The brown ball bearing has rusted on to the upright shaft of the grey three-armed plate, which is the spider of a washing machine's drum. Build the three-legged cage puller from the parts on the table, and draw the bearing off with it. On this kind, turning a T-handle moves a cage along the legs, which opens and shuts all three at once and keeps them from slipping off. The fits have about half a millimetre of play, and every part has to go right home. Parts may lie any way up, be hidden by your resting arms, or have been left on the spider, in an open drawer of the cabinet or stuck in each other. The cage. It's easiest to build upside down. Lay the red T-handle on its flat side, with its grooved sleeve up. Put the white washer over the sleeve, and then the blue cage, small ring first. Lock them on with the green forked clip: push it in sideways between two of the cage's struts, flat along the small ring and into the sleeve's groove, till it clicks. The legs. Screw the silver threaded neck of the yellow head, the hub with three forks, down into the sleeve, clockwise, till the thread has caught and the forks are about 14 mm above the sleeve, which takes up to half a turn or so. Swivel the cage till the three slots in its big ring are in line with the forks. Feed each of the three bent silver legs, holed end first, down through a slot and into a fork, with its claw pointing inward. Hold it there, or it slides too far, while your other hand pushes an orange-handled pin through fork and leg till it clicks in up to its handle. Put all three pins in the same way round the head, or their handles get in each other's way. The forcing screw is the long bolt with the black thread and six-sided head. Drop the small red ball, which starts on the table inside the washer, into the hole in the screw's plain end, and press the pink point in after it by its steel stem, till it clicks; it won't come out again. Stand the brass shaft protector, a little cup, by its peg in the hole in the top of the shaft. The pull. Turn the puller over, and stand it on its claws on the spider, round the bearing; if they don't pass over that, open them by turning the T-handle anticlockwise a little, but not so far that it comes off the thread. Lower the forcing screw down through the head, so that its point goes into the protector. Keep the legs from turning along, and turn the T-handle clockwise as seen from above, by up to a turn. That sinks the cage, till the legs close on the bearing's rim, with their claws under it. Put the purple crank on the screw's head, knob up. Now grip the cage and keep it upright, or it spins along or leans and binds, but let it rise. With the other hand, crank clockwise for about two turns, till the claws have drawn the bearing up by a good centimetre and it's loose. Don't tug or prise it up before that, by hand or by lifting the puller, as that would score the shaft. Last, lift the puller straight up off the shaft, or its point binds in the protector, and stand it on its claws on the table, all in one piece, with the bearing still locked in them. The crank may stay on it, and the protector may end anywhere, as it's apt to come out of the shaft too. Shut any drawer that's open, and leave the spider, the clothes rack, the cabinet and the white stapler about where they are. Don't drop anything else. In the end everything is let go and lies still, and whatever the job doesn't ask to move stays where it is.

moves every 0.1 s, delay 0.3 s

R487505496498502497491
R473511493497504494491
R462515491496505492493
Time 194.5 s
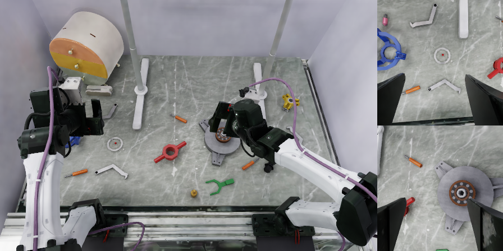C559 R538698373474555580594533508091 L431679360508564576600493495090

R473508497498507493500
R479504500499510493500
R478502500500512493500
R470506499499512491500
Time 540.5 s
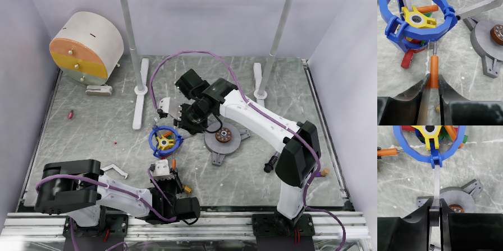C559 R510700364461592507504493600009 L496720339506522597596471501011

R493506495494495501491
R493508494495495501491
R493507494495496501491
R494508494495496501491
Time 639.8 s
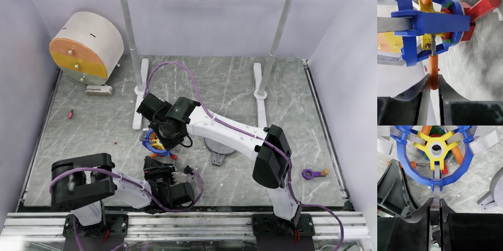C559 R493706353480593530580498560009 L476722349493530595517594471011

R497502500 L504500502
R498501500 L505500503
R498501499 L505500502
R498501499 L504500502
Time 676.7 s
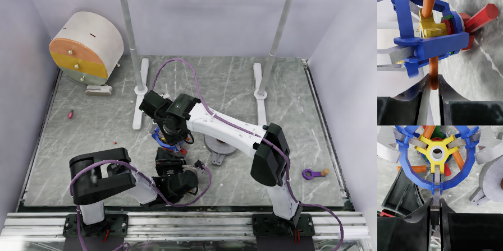C559 R498706358490593536587490549009 L487722357501527596516595473011

R483498492496497509491 L506499501
R481497491496497510491 L507499501498502499490
R479497490495497512491 L509499501498502498490
R477496489495496513492 L510499501497502498490
R475495488494496514492 L511498501497503497490
R472495487494495515492 L511499500497503497490
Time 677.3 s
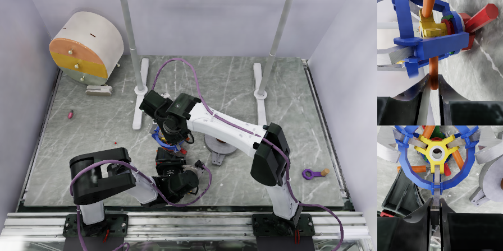C559 R498706358490593536587491548009 L487722358501527596515595473011

R470494486494495516492 L512499500497504496490
R468494485494495517492 L513499500497504496490
R465493484493495519492 L514498500497504495490
R465493484493494518492 L514498500497504495490
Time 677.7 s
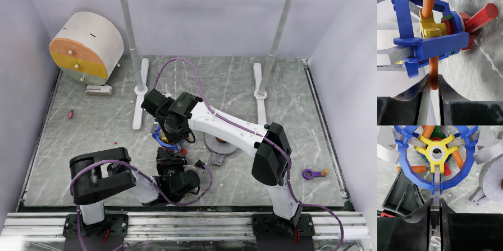C559 R498707358489593535587492548009 L487722358500528596513595472011

R465493484493494518492 L514498500497504495490
R465493483494494517491 L514499500497504494490
R464493483494495517491 L513499500497504494490
R464493483494495517491 L513499500497504494490
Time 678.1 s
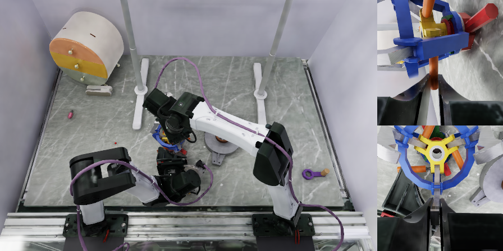C559 R499707358488593534587493548009 L487722358500528596512595472011

R464493483494495517491 L513499500497504494490
R464493483494495517491 L513499500497504494490
R464493483494495517491 L513499500497504494490
R464492483494495517491 L513499500497504494490
R464492483494495517491 L513499500497504494490
R464492483494495517491 L513499500497504494490
R464491483494495517491 L513500500497504494490
R464491483494495517491 L513500500497504494490
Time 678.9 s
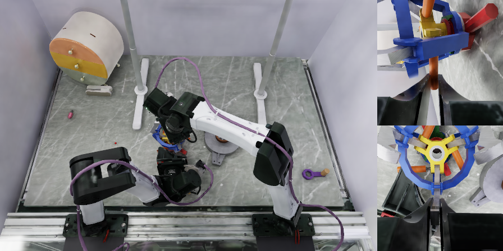C559 R499707358488593534587494548009 L487722358500528596512595472011

R464491483494495517491 L513500500497504494490
R464490483494495517491 L513501500497504494490
R464490483494495517491 L513501500497504494490
R464490483494495517491 L513501500497505494490
R464489483494495517491 L513502500497505494490
R464490483494495517491 L513502500497504494490
R464490483494495517491 L513502500497505494490
R464490483494495517491 L513502500497505493490
R464490483494495517491 L513502500497505494490
R464490483494495517491 L513502500497504494490
R464490483494495517491 L513502500497504494490
R464490483494495517491 L513502500497505493490
R464490483494495517491 L513502500497504493490
R464489483494495517491 L513502500497505494490
R464488483494495517491 L513503500497505494490
R464488483494495517491 L513504500497505493490
R464487483494495517491 L513504500497504493490
R464486483494495517491 L513505500497504494490
R464485483494495517491 L513506500497505494490
R464485483494495517491 L513506500497505493490
R464484483494495517491 L513507500497505494490
R464484483494495517491 L513507500497505494490
R464483483494494517491 L513508500497505494490
R464483483494494517491 L513508500496505494490
R464483482494494517491 L513508499496505494490
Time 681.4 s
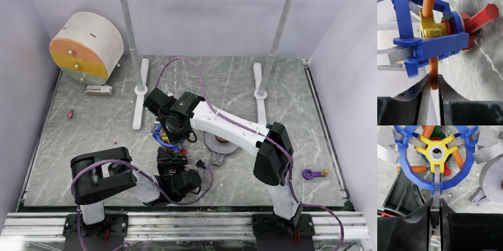C559 R499707359488593534587494548009 L487722358499528596512595472011

R464483482494494517491 L513508499496506494490
R464483482494494517491 L513508499496506494490
R464483482494494517491 L513508499496506494490
R464483482494494517491 L512508499496505494490
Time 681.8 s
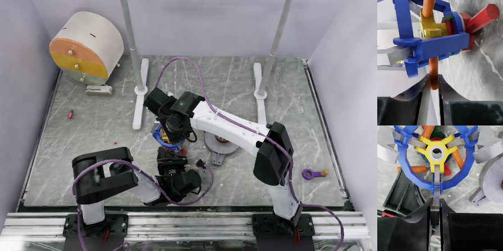C559 R499707359488593534587494548009 L487722358499527596513596473011

R464483482494494517491 L512508499496506494490
R464483482494494517491 L512508499496506494490
R471486485495496513491 L510507499496504495490
R477489488496496511491 L508506499497503496490
R478490488497496510491 L507505499497503496490
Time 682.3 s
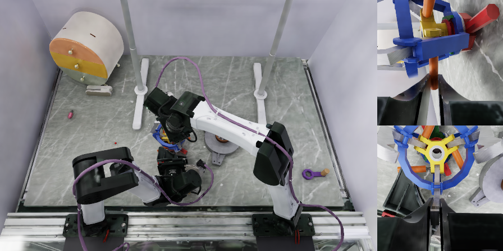C559 R499706359488593534587494548009 L487722358499527596513596473011

R482492490497497508491 L506505499498503497490
R485493492498498507491 L504504499498502498490
R488494493498498506491 L503504499498502498490
R490495494499498505491 L503503499
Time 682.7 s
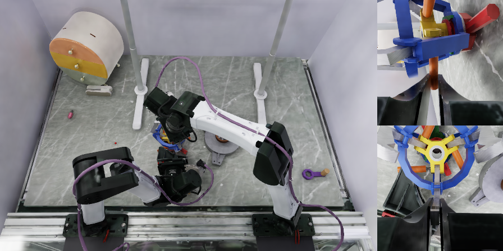C559 R499706359488593534587494548009 L487722358499527596513596474011

R492496495499499503491 L502503499499501499490
R495497496 L501502499
R498498497500499501491 L500502499499500499490
R499499498
R498499498500500501517 L500502499500500499514
R498499497500500501517 L500502499500500499508
R498499497500500501516 L500502499500500499507
R498496499 L496508497497501502500
R497495500 L495510497497501503500
R497495500 L495509497497502503500
R497495500 L495509497497502504500
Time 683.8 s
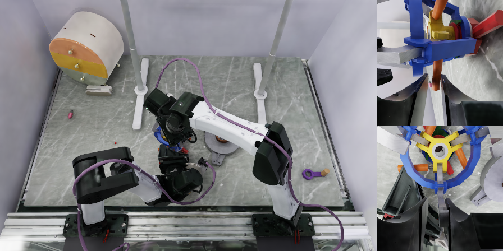C559 R499707358489594532587494549025 L489720359499524597516596476020

R497495500 L495509497497501504500
R498495501 L496508497497501503500
R499495503 L497507498497501503500
R500495504 L498506498498502502500
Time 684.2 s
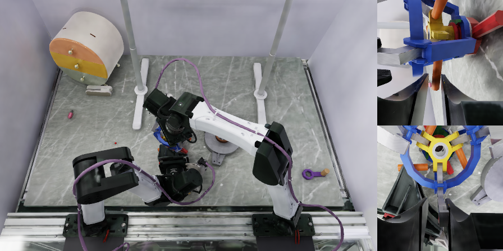C559 R499708358489594532587494549025 L488720359499524597516596476020

R500495504 L498505499498501502500
R500495504 L499504499
R500495503 L502501500
R500496502 L502500500
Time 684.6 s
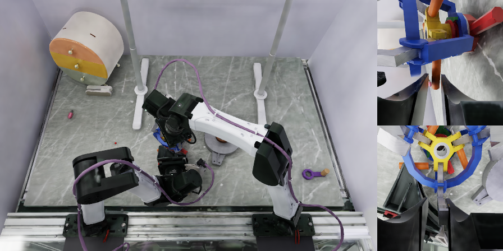C559 R498708357488594532587494549025 L487722358498526597514596475019

R500496502 L502500501
R500496501 L502499501
R501496501 L502499501
R500497501 L502499501
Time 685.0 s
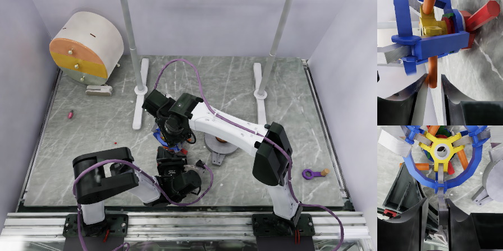C559 R498707357488594532587494549025 L487723358499527596512596473019

R501498501 L502498501
L502499501
L502499501
hold
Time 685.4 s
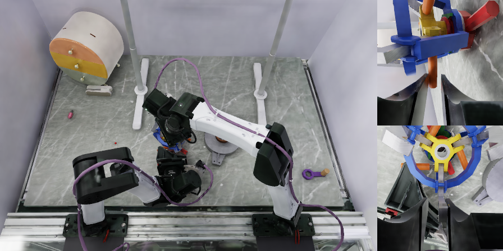C559 R498706357487594533587495549025 L487723358499527596512596473019

hold
hold
hold
R505498496 L500498493
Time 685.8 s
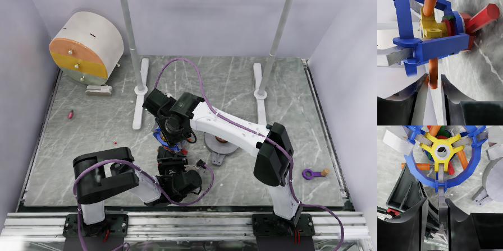C559 R498706357487594533587495549025 L487723358499527596513596473019

R510495491 L500496486
R517490484 L500493475
R521485479 L497488468
R515487484 L493486477502497500500
R507493490 L488487488503496500500
R501501494 L484491497503495502500
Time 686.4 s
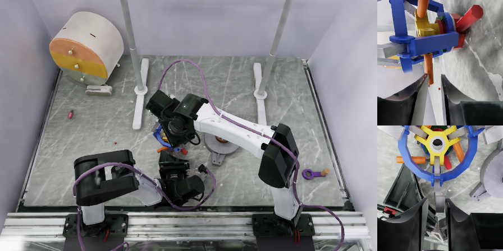C559 R502705355487594533587495549025 L490724353502529596512595471019

R501508496498500497500 L486491500503496502500
R503508499499495499474 L489491501503496501500
R504508502500490503474 L490490501504497501500
R504506505501485506484 L492491501503497500500
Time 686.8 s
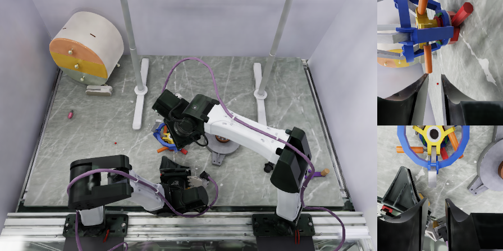C559 R504700353485593535587497548025 L491723348503530595513595470019

R500498508503482511500 L494493501503498500500
R496491513504481514500 L494498501496499500480
R495492514504480515500 L494501502489499499480
R493495513504479515500 L494503502484500498489
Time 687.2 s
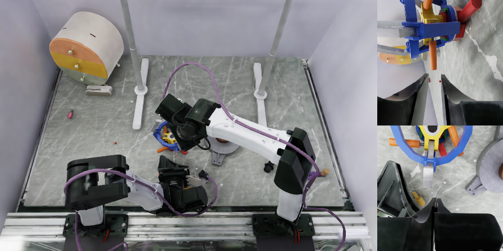C559 R507704352483593533584496555000 L489720348501528596513595473019

R493498512503479514500 L498506501479501496500
R492497511504478515500 L500510499477503495500
R492496511504478515500 L501513497476504495500
R492495511504478516500 L501513496476504494500
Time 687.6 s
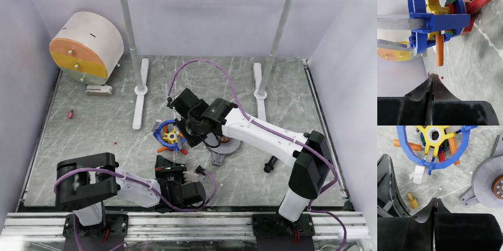C559 R509703355468589532575503566000 L486718349498532595516594468000

R492495511504477516500 L503512496476505493500
R491496511505477516500 L504511496476505492500
R491497509505477516500 L504511496476506491500
R491496508505477516500 L506511495477507490500
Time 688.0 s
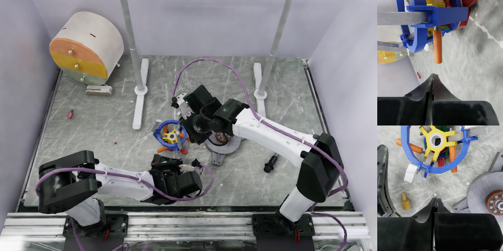C559 R511703358455585528563508577000 L483718350499548588521586453000

R491495508505476517500 L507510495477508489500
R492495509505476517500 L509509494478509488500
R493496508505476517500 L509508494479510488500
R493497507505476517500 L511507494480511487500
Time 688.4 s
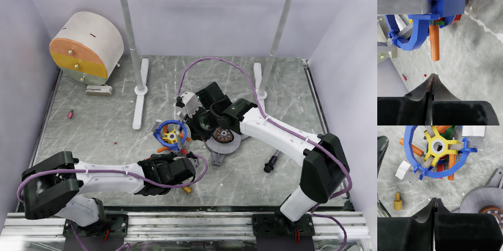C559 R512705361442579522549512586000 L481719351504563578529574439000

R493500505505476517500 L511507494481511486500
R493503505504476517500 L511507494481512485500
R493506505503475516500 L512506494482513484500
R494509505503475516500 L512507493483514483500
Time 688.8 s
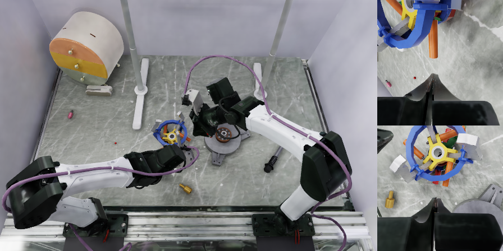C559 R513704365431570515533513594000 L479720351512573567536560428000

R495510504503475516500 L512507492484514482500
R495507504503476517500 L512508490486515482500
R495504504504476518500 L512508490487515481500
R495503505503476518500 L514506491488516480500
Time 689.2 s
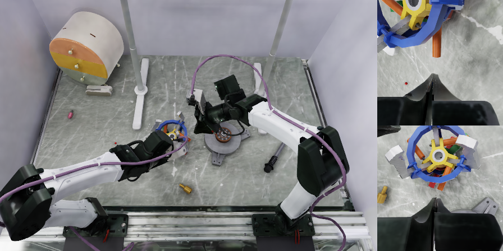C559 R514707368422563504515512598000 L478720352525578557543544421000

R495501505503476518500 L516504493490516478500
R496501504503476518500 L517501494492516476500
R498502501502477518500 L518500494494517475500
R500504499500477519500 L520497496497517474500
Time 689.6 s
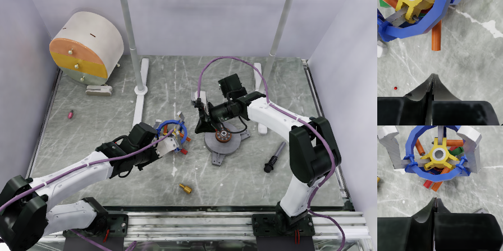C559 R515711371417555492496509600000 L475721352537580548546529416000

R501504499500477519500 L521494497499518474500
R500501496498482516500 L521493498500518473500
R499497491496488513500 L520491499502518473500
R498492487495494511500 L519490499504518472500
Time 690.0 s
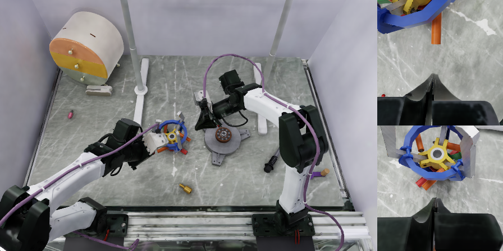C559 R515714375415547478476502597000 L473723351551576540547514413000

R497488490494497510500 L519489498505518472500
R496489494495498509500 L519489497506518472500
R496490495494499508500 L518488497507518473500
R491492494494499507500 L517488497508518473500
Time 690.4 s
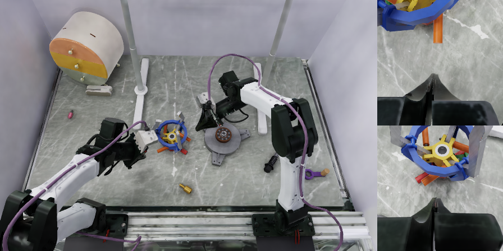C559 R516716375415543469465498593000 L472723352566565537546503411000

R487494494495500506500 L515487497510518473500
R484498492496500504500 L514486497512518472500
R481500491497500503500 L513485497514518472500
R484500490497500502500 L514484496513516477500
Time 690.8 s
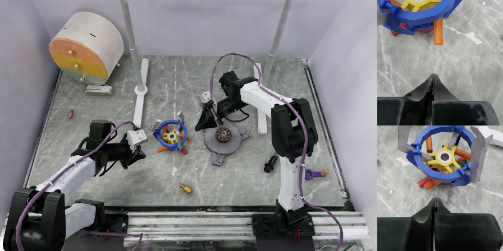C559 R515714374414538467463498593000 L472723352579551534542496409000

R487498492 L514483495512515483500
R491494495 L514482495511513488500
R494493497 L512486494508512490500
R495494496 L511489494506510491500
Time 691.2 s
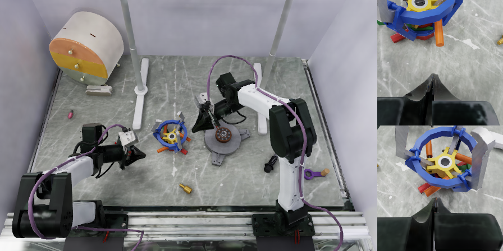C559 R512715372414537466463500593000 L472724353588535532537493407000

R495494495 L510490493505510492500
R496494495 L513492495504508493500
R496493496 L515493496503507494500
R497494498 L516495498502505495500
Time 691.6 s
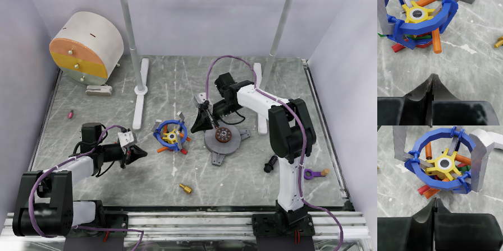C559 R512715372413536466464501593000 L473721354591530530533497405000

R499497500 L514495497499505496500
L513496498498504496500
R501503500 L512497499498503497500
R501503500 L513497500498502497500
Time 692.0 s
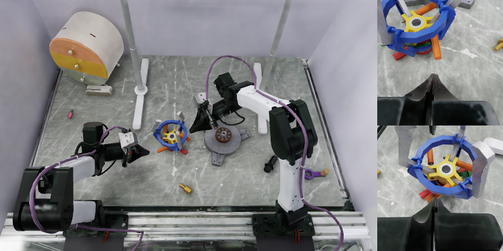C559 R510713371413535466464500593000 L475720354592526528529501404000

R501503500 L513497501498502498500
R501503500 L510498500498501498500
R501503500 L506500499497500499500
R501502500 L504500499497500499500
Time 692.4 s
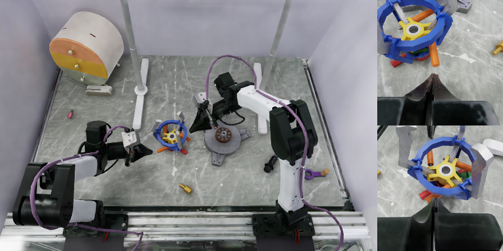C559 R510713371413535466464500593000 L478720355594524526527501404000

R501503500 L504501497497500499500
R501502500 L504501497497501499500
R501502500 L504501496497501499500
R501502500 L503502496497501499500
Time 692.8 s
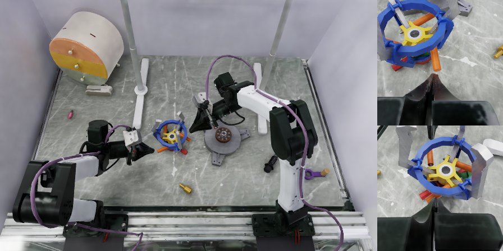C559 R510713371413535466464500593000 L479719356593523527527501404000

R501502500 L502501497
R500502501 L501501498
hold
hold
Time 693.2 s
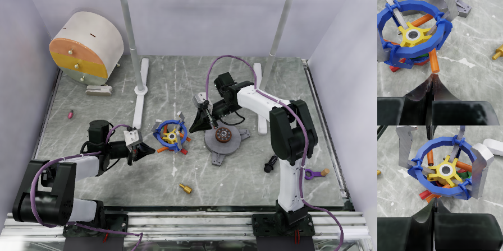C559 R510713371413535466464500593000 L480719355594523526527499404000

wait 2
R498502500 L501502499
R497503500 L502504500
R495504500 L504504500
R494505499 L504503502
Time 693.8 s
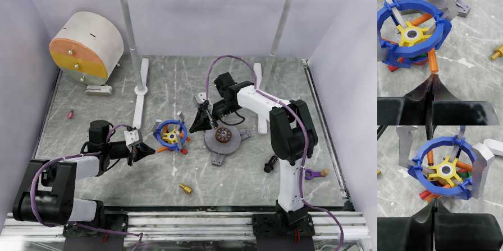C559 R510713371413535466464500593000 L480720355594523526527498404000

R494505498 L504500503
R494505497 L503500505
R495504498 L502500505
R495503498 L500500504
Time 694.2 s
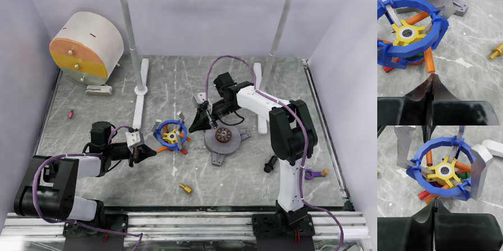C559 R510713371412534466464499593000 L481721354594523524525497403000

R496503498 L499499504
R497503498 L499499503
R498502498 L499499503
R498501498 L499499503
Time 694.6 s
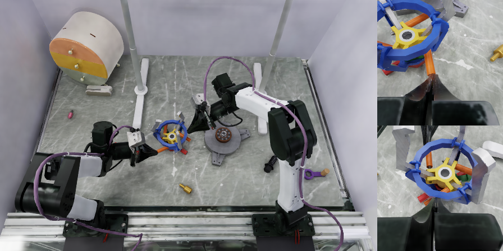C559 R508714371412534466463499593000 L482721354594523524525498403000

R498501498 L499499502
R498501499
hold
hold
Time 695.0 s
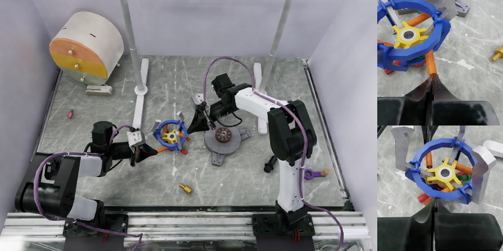C559 R508714371412534466464500593000 L482721355594523525526498404000

hold
hold
hold
hold
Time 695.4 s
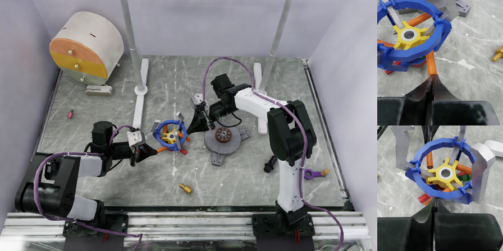C559 R508714371412534466464501593000 L482721355594523525526498404000

hold
R500499499 L501498501
R499499499 L502497502
R498498498500499501500 L503496503
